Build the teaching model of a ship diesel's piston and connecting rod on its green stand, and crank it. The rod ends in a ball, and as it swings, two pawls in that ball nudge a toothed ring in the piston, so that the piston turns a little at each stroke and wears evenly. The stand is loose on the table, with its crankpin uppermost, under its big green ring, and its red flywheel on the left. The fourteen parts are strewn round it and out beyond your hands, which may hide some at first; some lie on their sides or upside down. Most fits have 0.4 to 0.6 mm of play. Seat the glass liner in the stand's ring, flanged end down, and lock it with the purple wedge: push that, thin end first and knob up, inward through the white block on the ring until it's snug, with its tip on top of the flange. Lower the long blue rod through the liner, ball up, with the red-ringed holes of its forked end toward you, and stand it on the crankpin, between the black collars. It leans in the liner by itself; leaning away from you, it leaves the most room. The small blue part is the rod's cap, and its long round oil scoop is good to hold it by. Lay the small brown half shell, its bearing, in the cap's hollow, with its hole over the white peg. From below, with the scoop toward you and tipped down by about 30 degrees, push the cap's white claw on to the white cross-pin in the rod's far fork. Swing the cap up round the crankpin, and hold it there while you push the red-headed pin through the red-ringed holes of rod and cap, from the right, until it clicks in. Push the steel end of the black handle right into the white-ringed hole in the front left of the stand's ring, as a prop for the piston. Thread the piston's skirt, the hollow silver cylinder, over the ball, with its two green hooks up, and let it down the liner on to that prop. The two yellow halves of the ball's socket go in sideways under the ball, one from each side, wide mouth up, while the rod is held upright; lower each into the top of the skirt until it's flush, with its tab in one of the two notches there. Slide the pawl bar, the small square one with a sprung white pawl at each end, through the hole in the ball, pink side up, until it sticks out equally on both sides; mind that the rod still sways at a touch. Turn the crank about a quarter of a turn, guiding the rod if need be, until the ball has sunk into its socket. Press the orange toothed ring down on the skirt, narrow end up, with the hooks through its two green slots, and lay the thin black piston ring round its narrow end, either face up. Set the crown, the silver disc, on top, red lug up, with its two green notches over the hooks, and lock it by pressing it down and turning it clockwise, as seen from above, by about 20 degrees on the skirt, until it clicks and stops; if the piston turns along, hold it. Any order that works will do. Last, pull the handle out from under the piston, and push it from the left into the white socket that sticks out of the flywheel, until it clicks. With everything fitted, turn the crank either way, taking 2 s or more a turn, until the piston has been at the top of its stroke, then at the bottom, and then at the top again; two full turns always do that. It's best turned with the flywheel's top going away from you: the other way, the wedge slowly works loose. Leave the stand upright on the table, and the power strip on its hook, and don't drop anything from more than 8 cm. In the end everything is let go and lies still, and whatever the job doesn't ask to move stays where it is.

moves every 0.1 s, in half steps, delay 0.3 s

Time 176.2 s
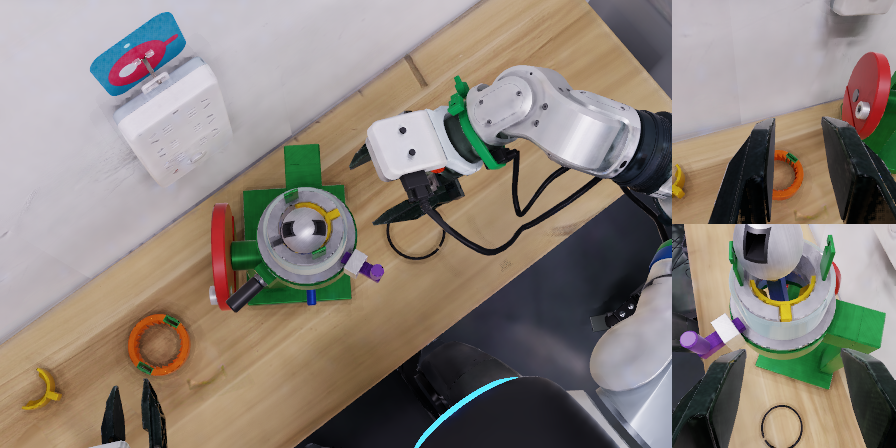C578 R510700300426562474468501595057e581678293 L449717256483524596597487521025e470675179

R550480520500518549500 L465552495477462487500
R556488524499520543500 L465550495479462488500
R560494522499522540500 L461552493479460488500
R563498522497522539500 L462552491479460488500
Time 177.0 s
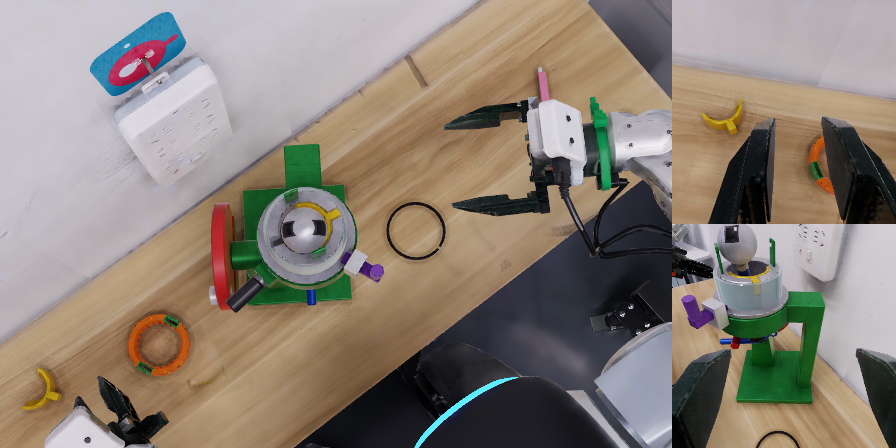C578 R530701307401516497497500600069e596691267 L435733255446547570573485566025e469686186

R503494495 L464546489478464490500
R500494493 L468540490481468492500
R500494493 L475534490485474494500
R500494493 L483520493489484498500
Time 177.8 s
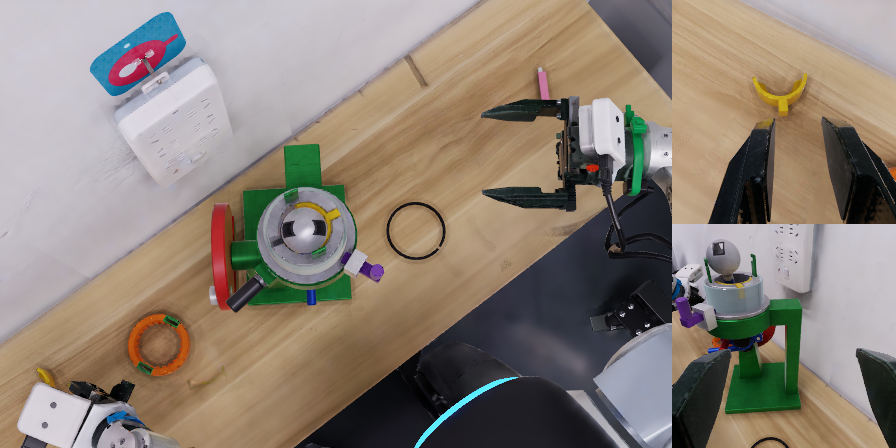C578 R537701309400503504504501600069e595695262 L425747253432565535541494591025e468696199

L487510501494490498500
L489510502494490498500
L491508503494492498500
L493504503
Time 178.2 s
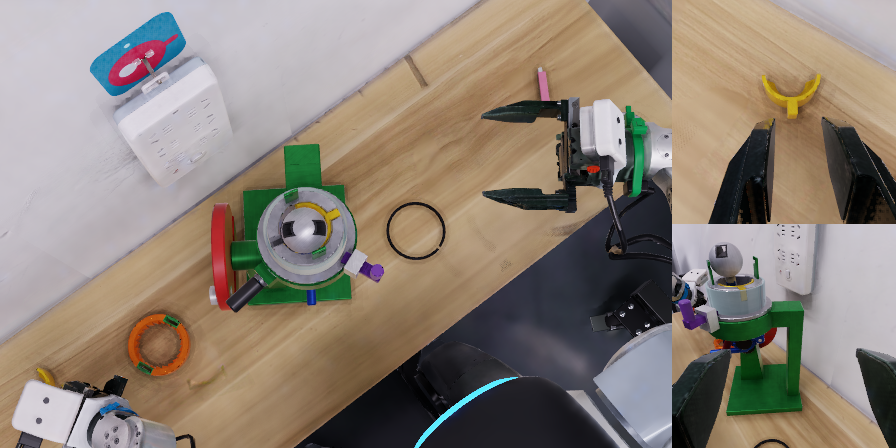C578 R537701309400502504504501600069e595695262 L423749252432567528534497594025e468697203

L498500503
L500496507
L502496508
L502496508
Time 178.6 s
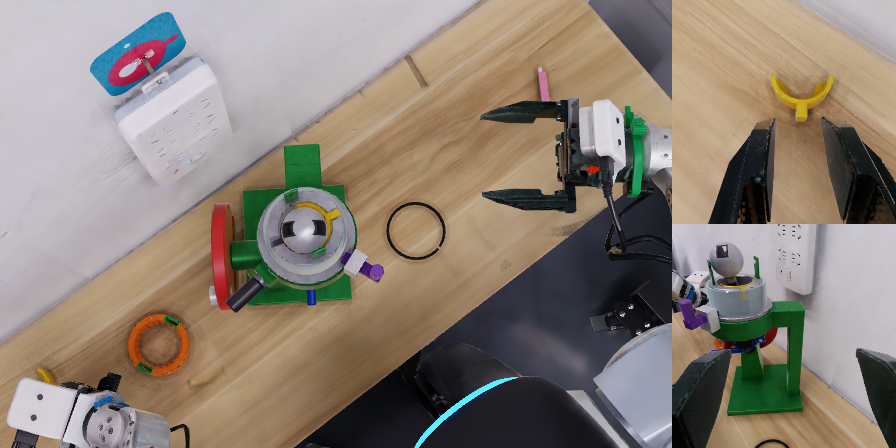C578 R537701309400502504504501600069e595695262 L422751252431569522530499596025e468697205

L500496510
L500496507
L499496504
hold
hold
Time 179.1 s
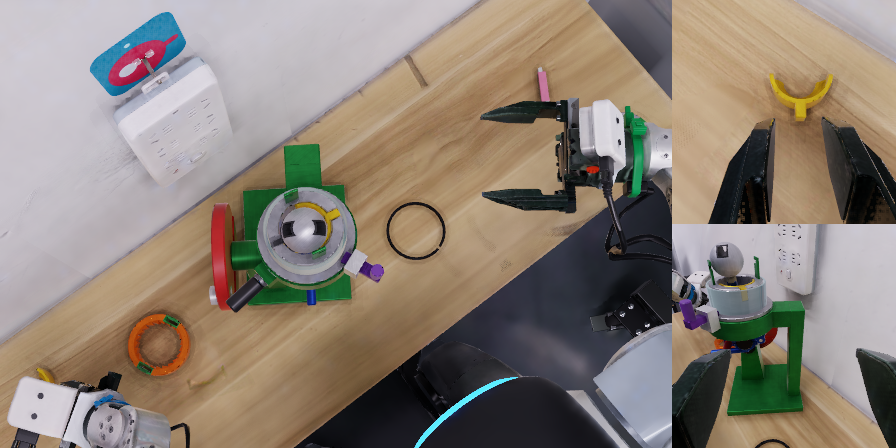C578 R537701309400502503504501600069e595695262 L422751252431569522530499595025e468697206

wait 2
L492516502
L484532501
L480544498
L480546494
L486538495
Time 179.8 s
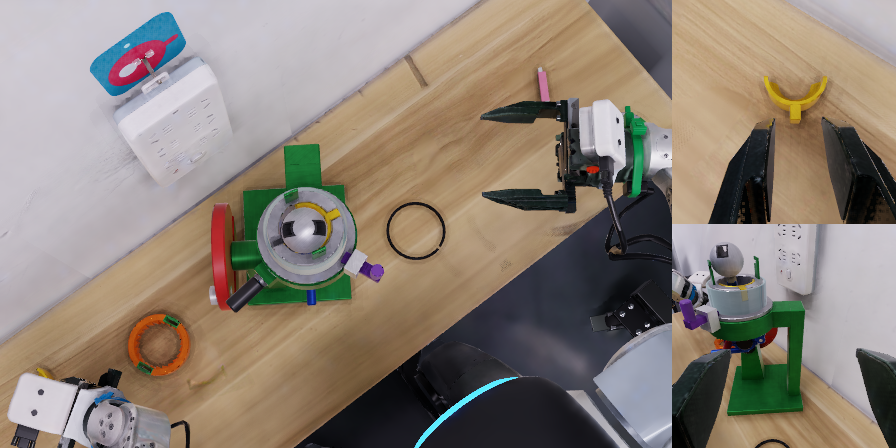C578 R537701309400502503504501600069e595695262 L422751253431569523531499595025e468698207

L487528494
L492516494
L496510495
L499506497500502500475
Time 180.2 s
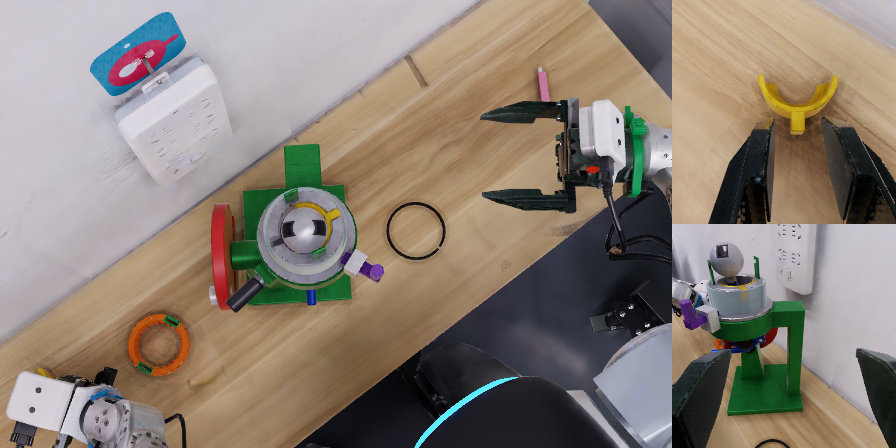C578 R537701309400502503504501600069e595695262 L419758254431569523530499595025e469699212

L503504499500502500475
L503502499500502500489
L502502497500500500493
L501502498500500500493
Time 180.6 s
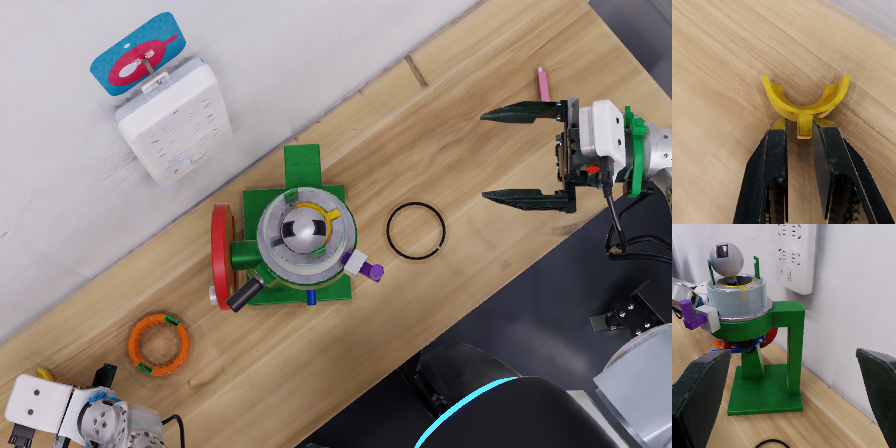C578 R537701309400502503504501600069e595695262 L418759253431569522530499595011e470700213

L499502497500500500493
L499482497
L499462497
L503448502
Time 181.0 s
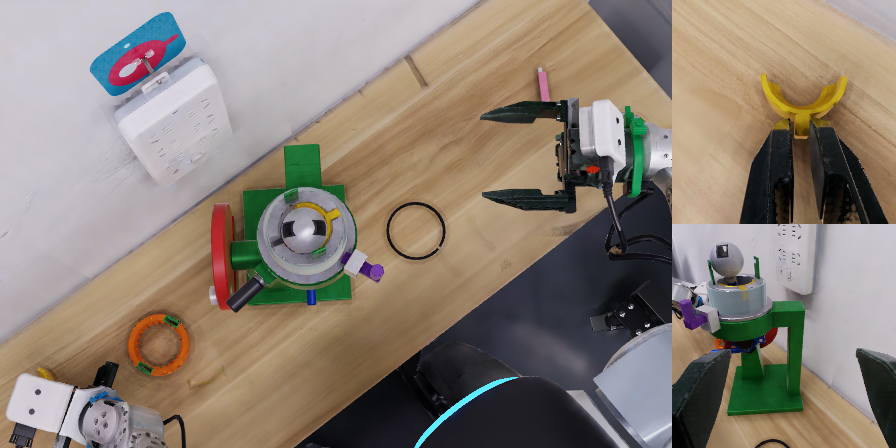C578 R537701309400502503504501600069e595695262 L418759254431569523531499595008e470699213

L503440507
L504458508
L503478507
L502494504
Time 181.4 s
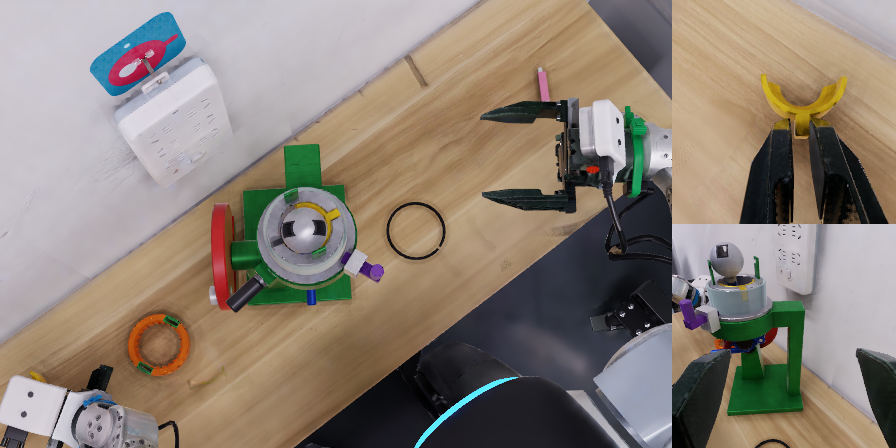C578 R537701309400502503504501600069e595695262 L418755252430568522531501595008e468698210

L497496501
L497496501
L497496501
L497496501
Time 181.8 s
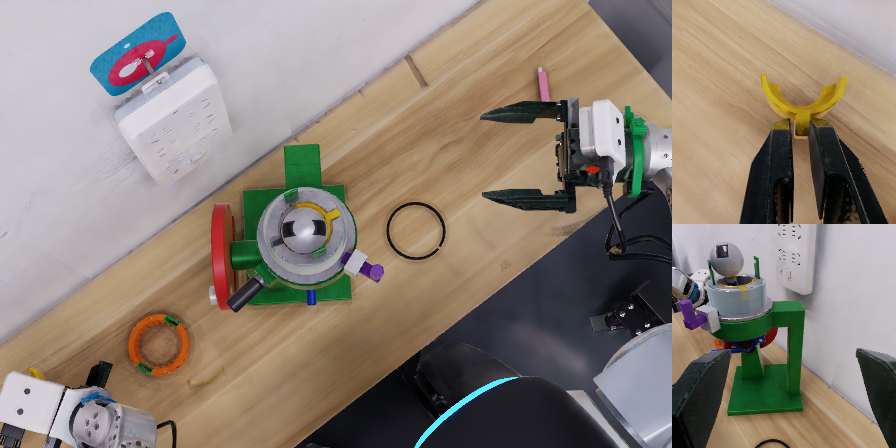C578 R537701309400502503504501600069e595695262 L419750253431569523532499595008e467697207

hold
hold
hold
hold
L513488506500516500493
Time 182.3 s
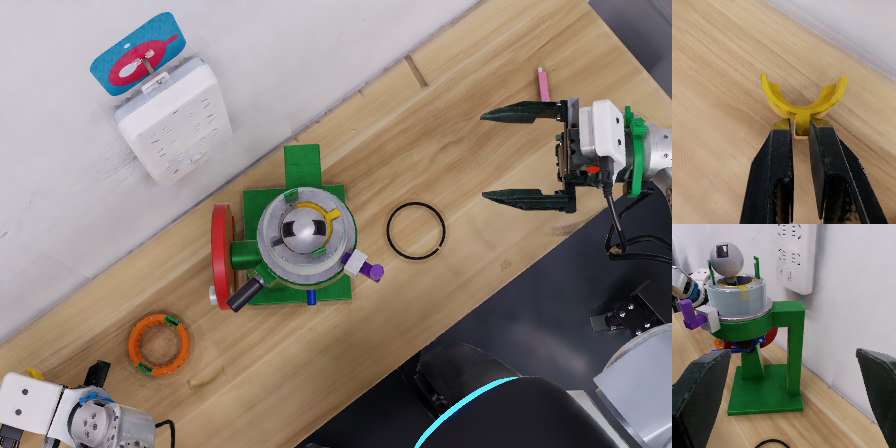C578 R537701309400502503503501600069e595695262 L418750253431569523531499595008e467696207

L526474515498532499493
L537464523500544500493
L546464529500548500493
L548468529499548497493
L547466527499548497493
L545466523499546497493
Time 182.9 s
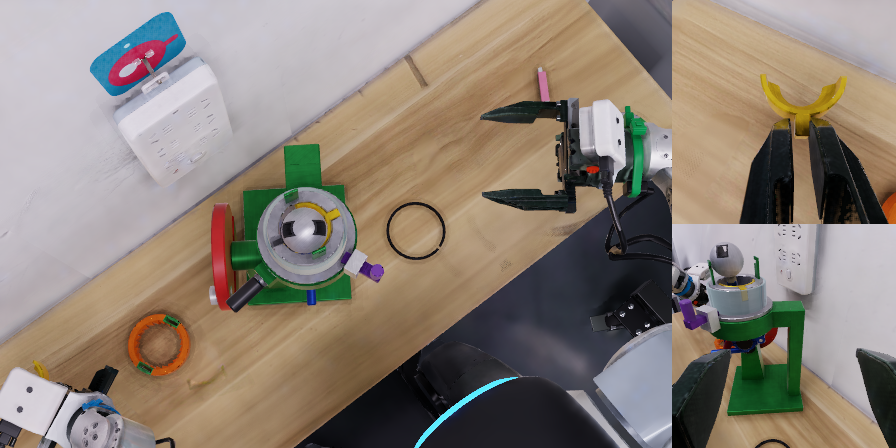C578 R537701309400502503503501600069e595695262 L420745254434568532544500590008e465694203

L547468523499546497493
L546466525499546497493
L545466523500546500493
L546466522499548497493
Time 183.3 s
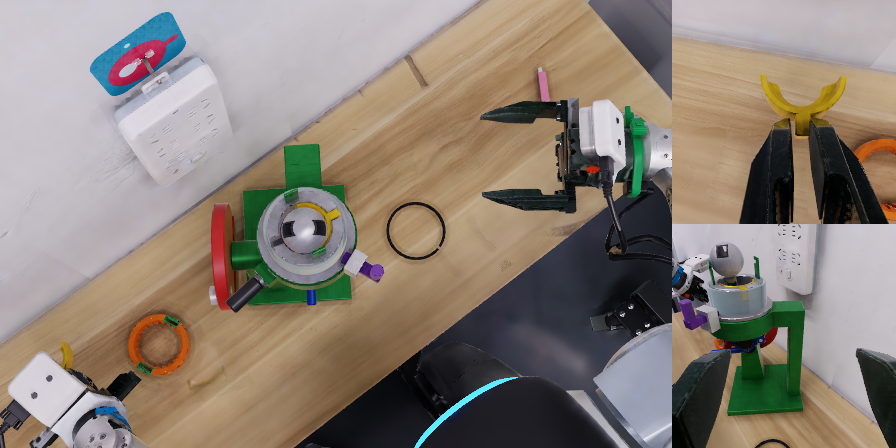C578 R537701309400502503503501600069e595695262 L427739258446568549568501573008e463688198

L543464522500548500493
L538462522500546500493
L541464521500546500493
L540464520500546500493
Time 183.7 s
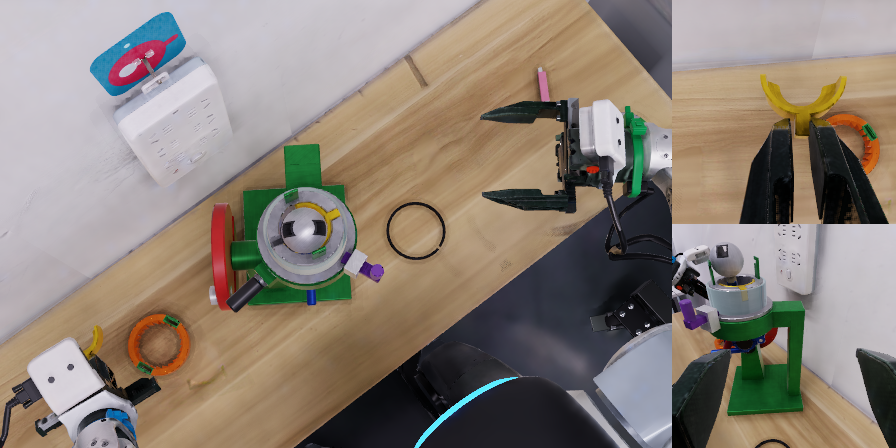C578 R537701309400502503503501600069e595695262 L435732263465569563588500548008e461681196

L540464520500546500493
L538464519499544502493
L536464518499544502493
L537466516497546501493
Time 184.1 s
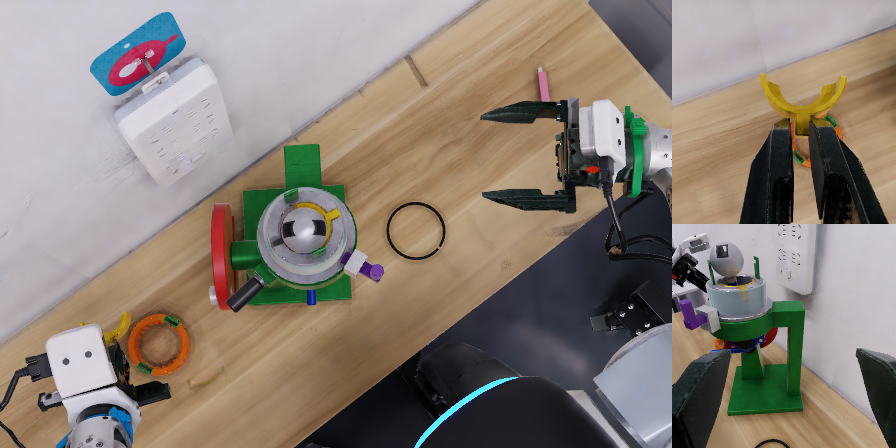C578 R537701309400502503503501600069e595695262 L442725267485569571598499522008e459675196

L536466515497546501493
L534468514497544501493
L533468513497542501493
L531466514497542501493
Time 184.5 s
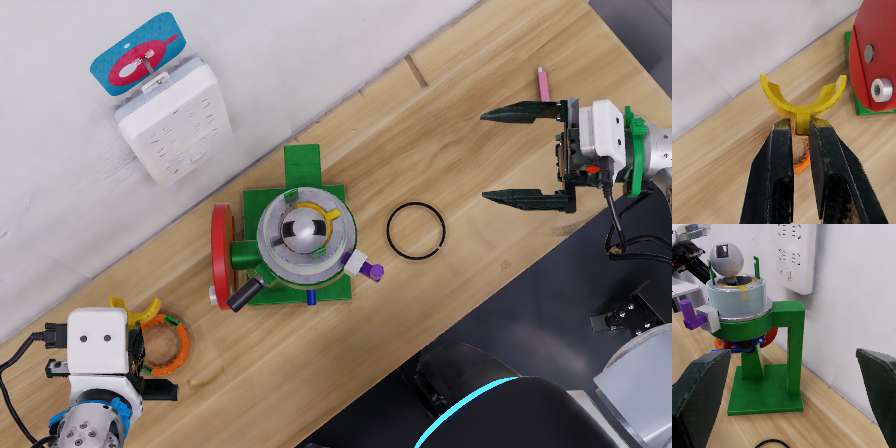C578 R537701309400502503503501600069e595695262 L448719271503569572600499497008e458672198

L533466516497544501493
L534468514498544499493
L531470514497544501493
L533468516500544500493
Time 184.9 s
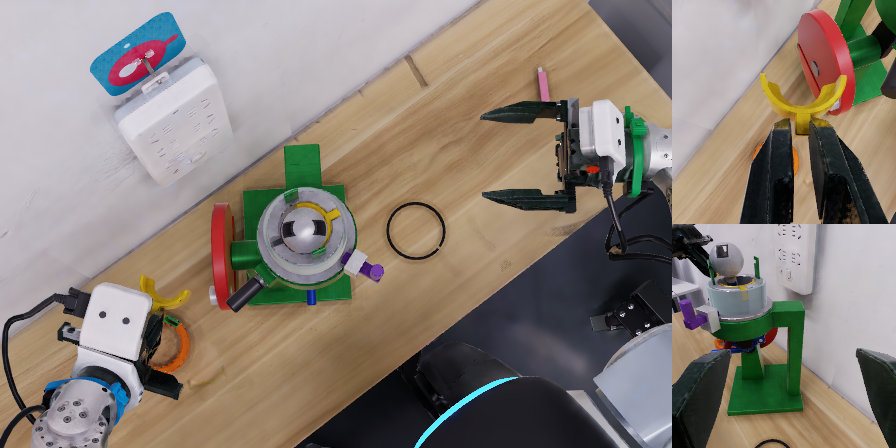C578 R537701309400502503503501600069e595695262 L456711275525569567594499465008e456669202

L534466518500544500493
L533466516500542500493
L532464517499542502493
L532464517499544502493
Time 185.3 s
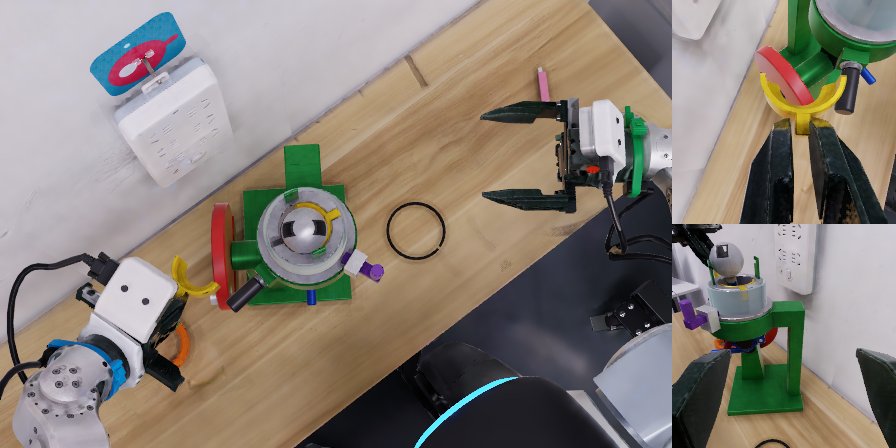C578 R537701309400502503503501600069e595695262 L463705278543570557580499440008e455668209

L532464517498544499493
L529474515498536499493
L527484514500528500493
L524488514500522500493
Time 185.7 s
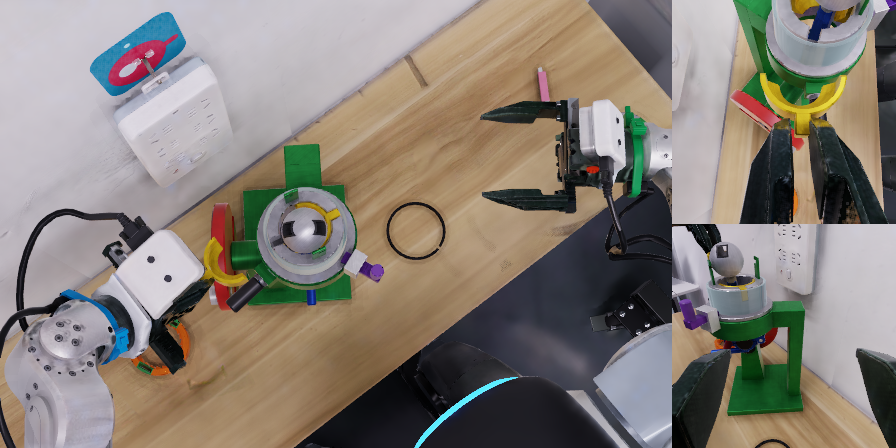C578 R537701309400502503503501600069e595695262 L471699281558570543561499420008e455667216

L518488513502516501493
L514494512502508501493
L510500510
L512504511
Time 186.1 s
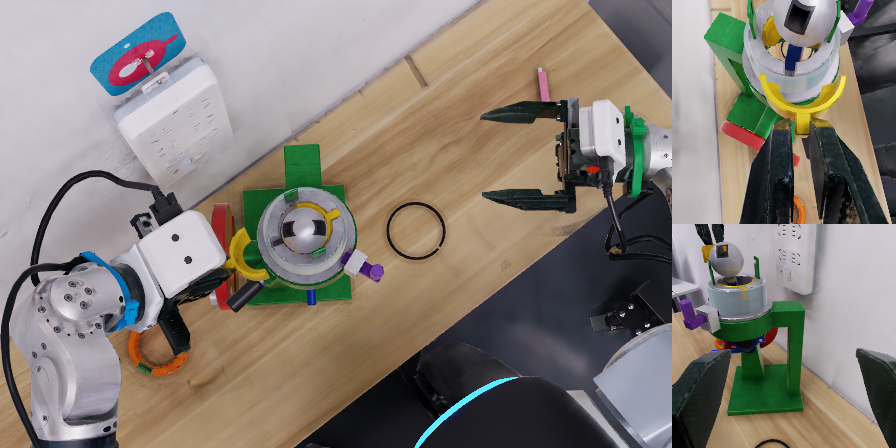C578 R537701309400502503503501600069e595695262 L476696283564570531546498411008e455667223

L514504512
L516506511e502492508
L512504508e501490506
L508498506
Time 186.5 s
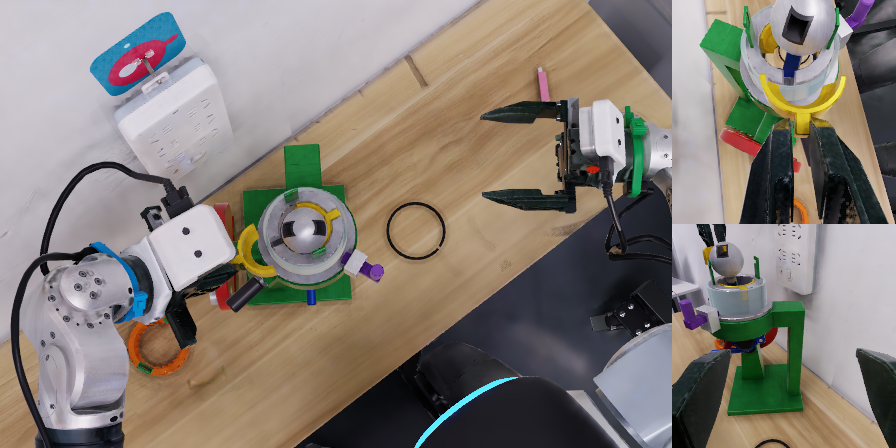C578 R537701309400502503503501600069e595695262 L477697284565570530544498410008e456667225

L504494505
L503490507
L503490507
L501490506
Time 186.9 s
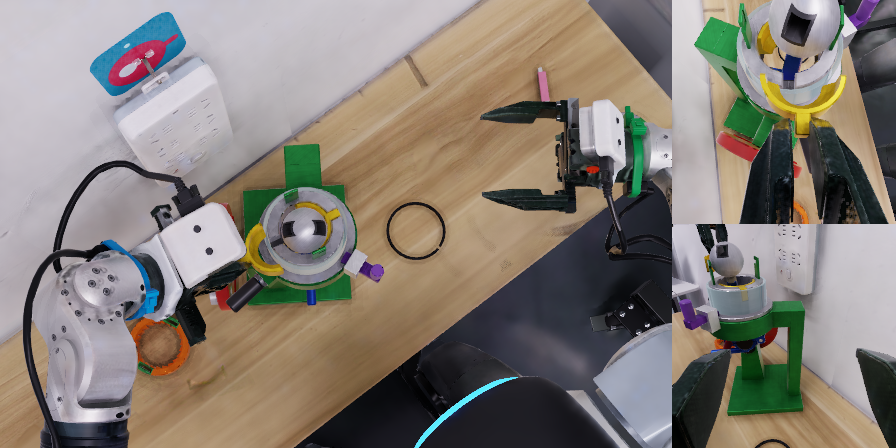C578 R537701309400502503503501600069e595695262 L479699285564571529544498410008e456667225

L501494506
L501496503
L501496503
L502496501
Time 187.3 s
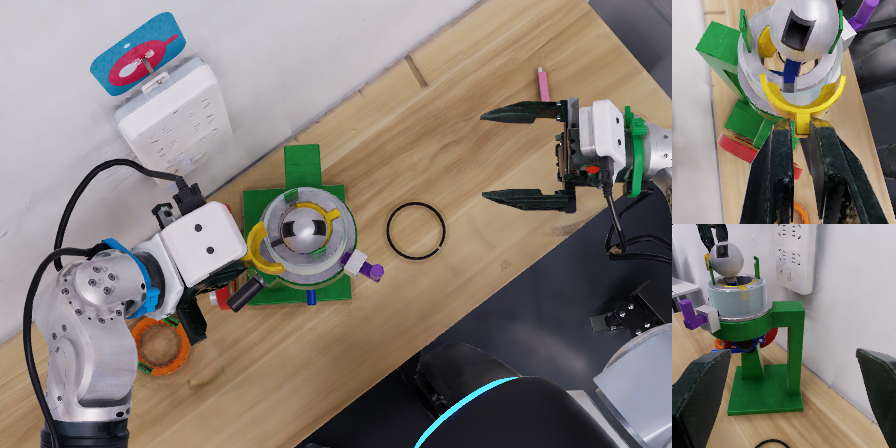C578 R537701309400502503503501600069e595695262 L479698285564571530543498410008e456666225

hold
hold
hold
hold
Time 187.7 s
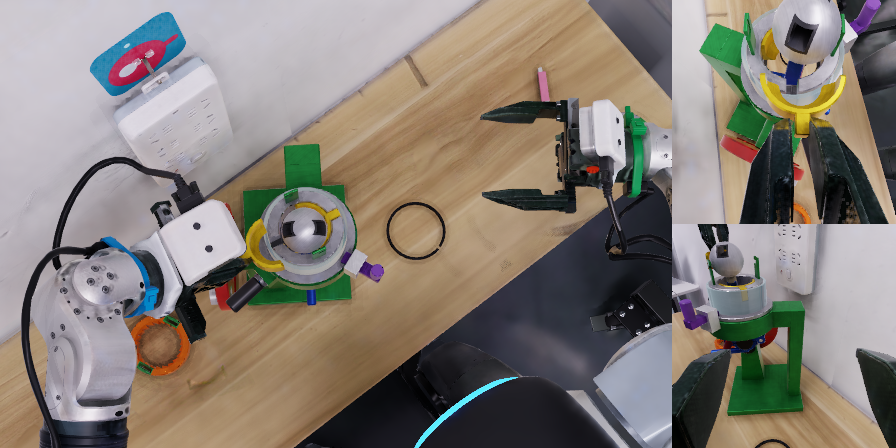C578 R537701309400502503503501600069e595695262 L479698286564570530544499410008e456666225

L509508504500502500493
L519514508500504500493
L524514511
L520514509
L513510506
L510506507
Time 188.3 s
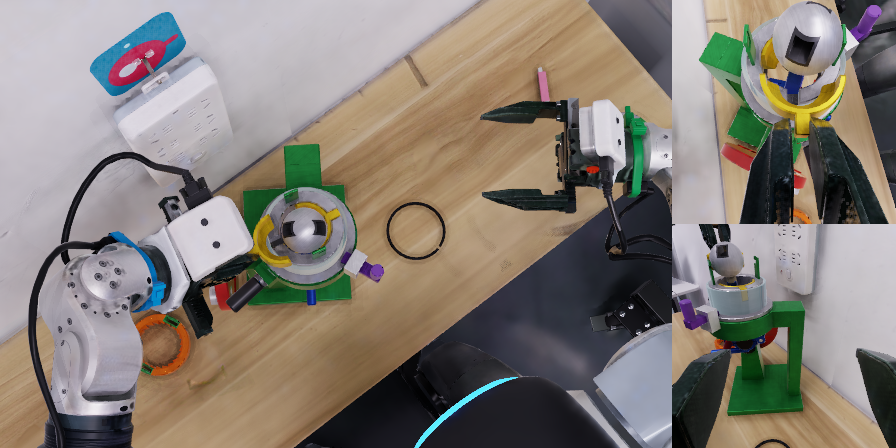C578 R537701309400502503503501600069e595695262 L481698287565570530543499410008e456667226

L509504508
L509504508
L508506510
L508506510
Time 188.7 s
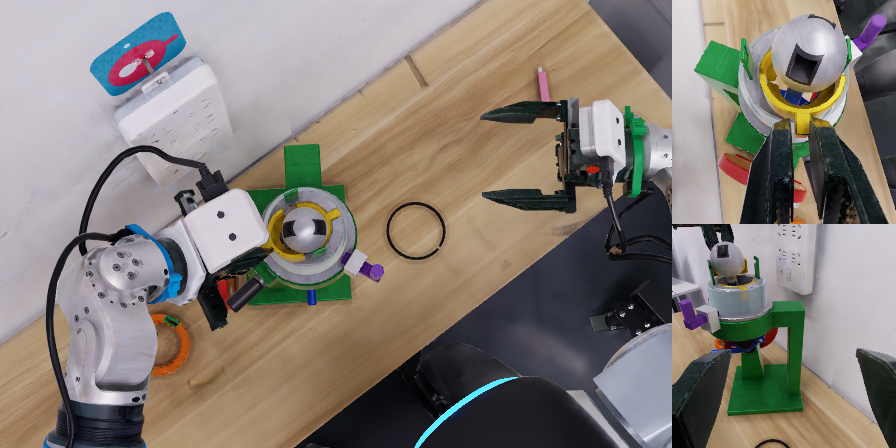C578 R537701309400502503503501600069e595695262 L484699288565570529542499409008e457668228

L504506508
L502504504
L499504502
hold
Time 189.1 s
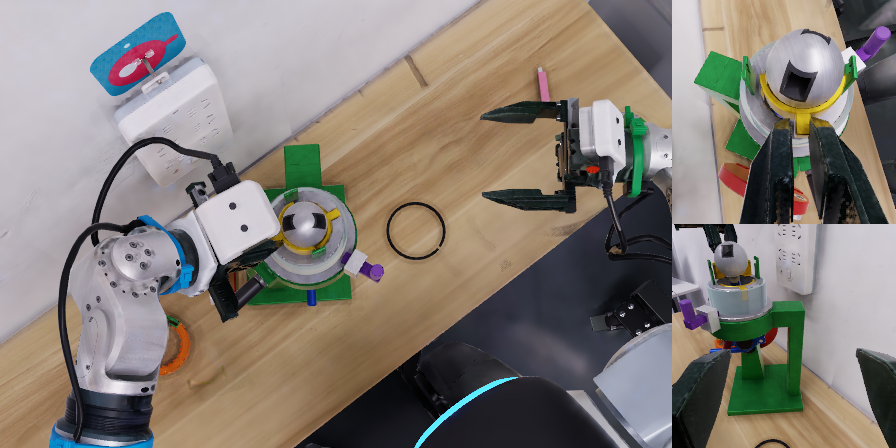C578 R537701309400502503503501600069e595695262 L486699290566569529542499409008e458668230

hold
hold
hold
hold
hold
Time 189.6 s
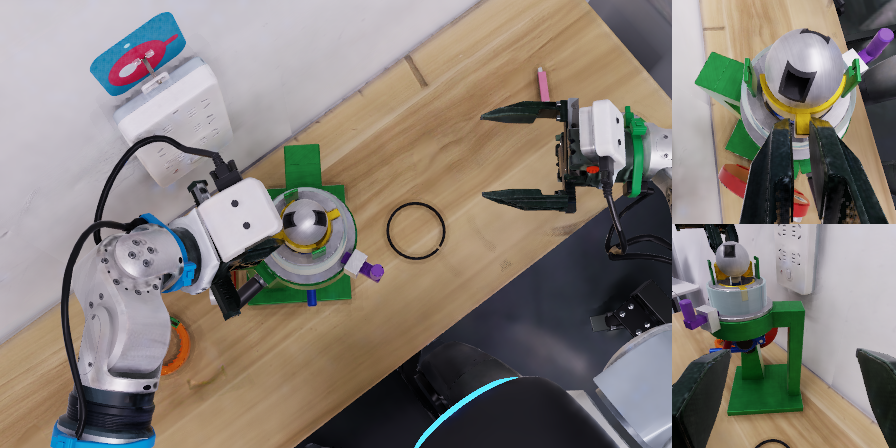C578 R537701309400502503503501600069e595695262 L486700290566570529542498409008e458668231

L498502499501502498493
L497504501
L498504499
L498504499
L498508499
L498512499
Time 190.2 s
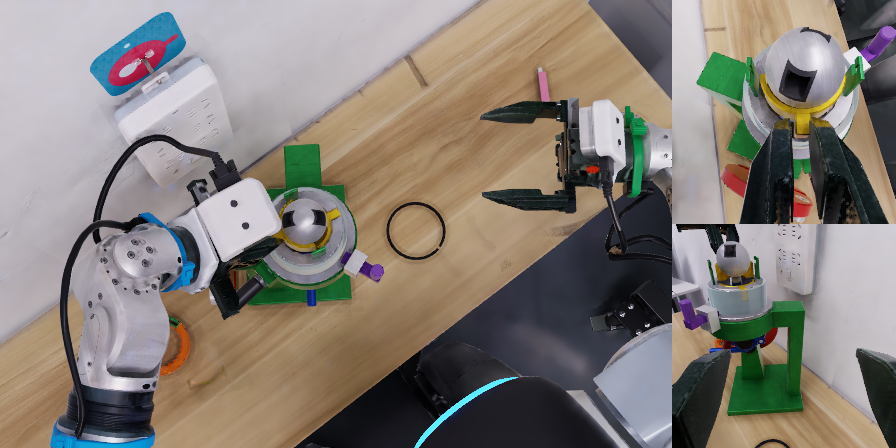C578 R537701309400502503503501600069e595695262 L486700291566569529542499409007e458668231

L499516497
L499516497
L499516497
L500516500
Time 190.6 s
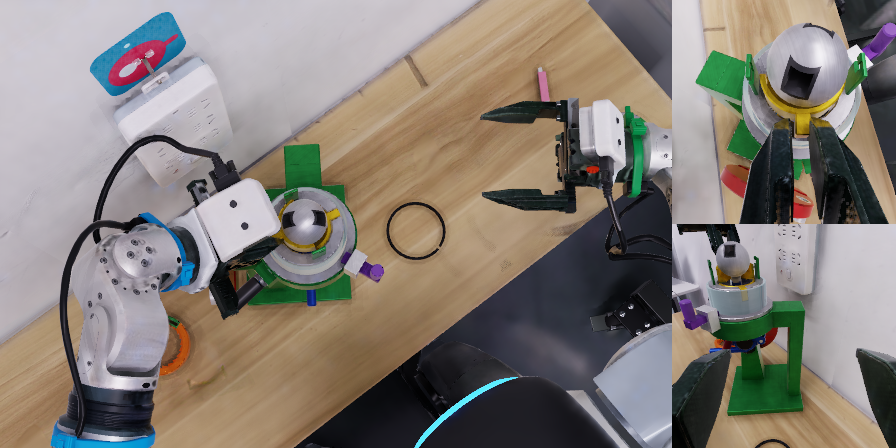C578 R537701309400502503503501600069e595695262 L486701291566569529541499409007e458669231

L498514499
L498510499
L498504499
L498504499
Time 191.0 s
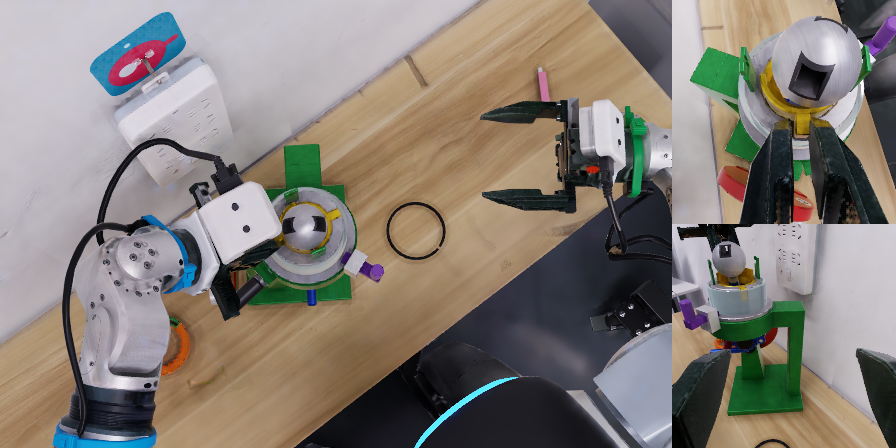C578 R537701309400502503503501600069e595695262 L486703291566569529541499409007e458669231

L498504499
L498504499
L498504499
hold
L499504497
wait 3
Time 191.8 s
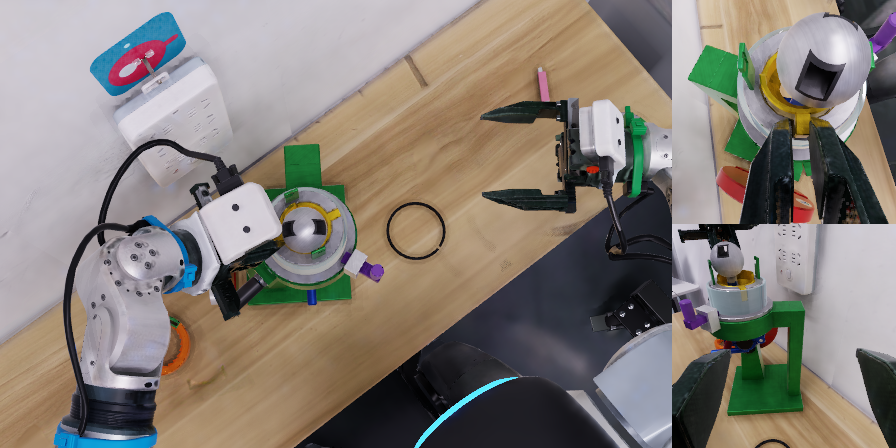C578 R537701309400502503503501600069e595695262 L486703291566569529541499409008e458670231

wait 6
L498502499500500500514
L498502499499500502512
L499502497497500501509
L501504496
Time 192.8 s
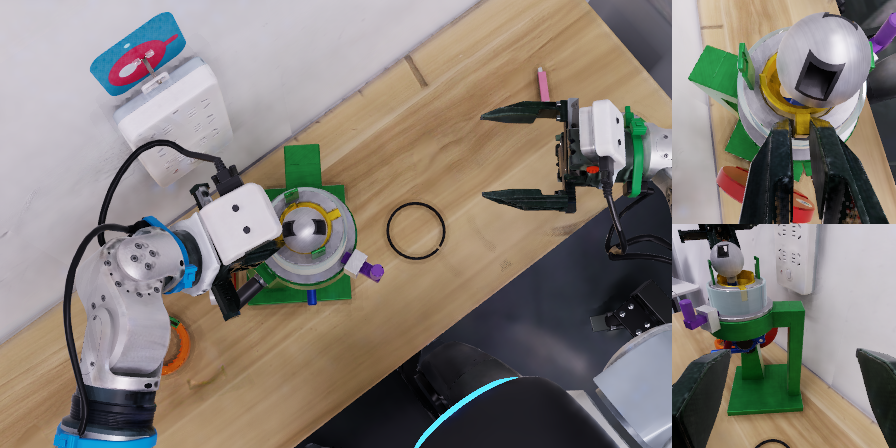C578 R537701309400502503503501600069e595695262 L486703291566569529541500409009e458670231

L501502496
L499502497
L490478493502500501500
L479450488504502501500
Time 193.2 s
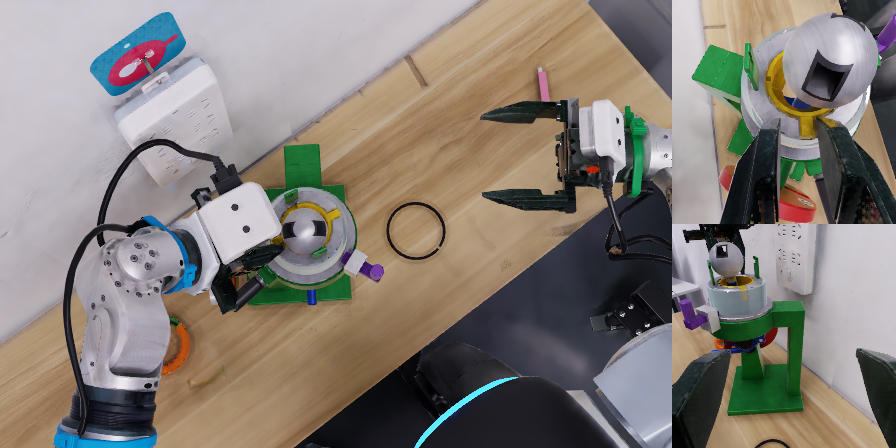C578 R537701309400502503503501600069e595695262 L486703291566569530542500409018e458670231

L476460486520502506500
L480478491537504513500
L484500489545504516500
L486502493547506520500
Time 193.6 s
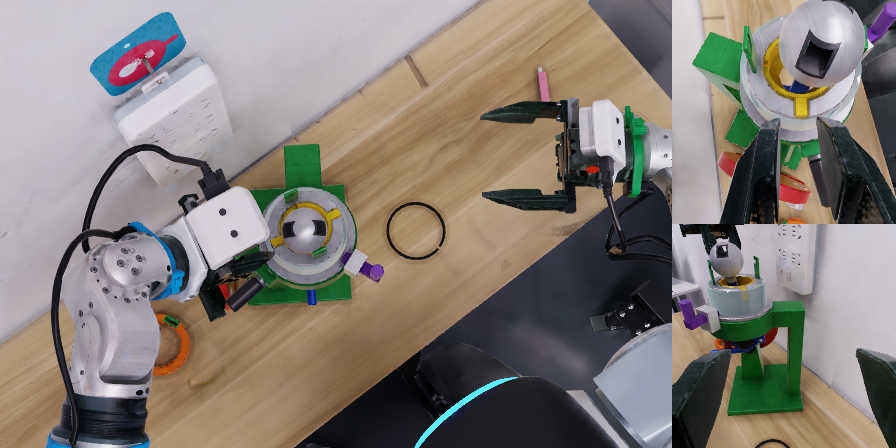C578 R537701309400502503503501600069e595695262 L482701289564571530543500410019e457669228

L483502493548506521500
L483500493551506521500
L483500493550506520500
L483498493551506521500
